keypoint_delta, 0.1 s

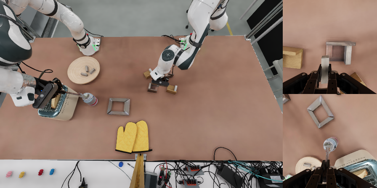R -460 589 236, 12 97 20, -54 23 -81, 8. L 136 843 416, -2 100 1, -98 -2 21, 17. Camera 931, -1 94 35, 100 1 0

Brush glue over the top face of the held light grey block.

R500500500496502494504498506 L496500492520501492488499500
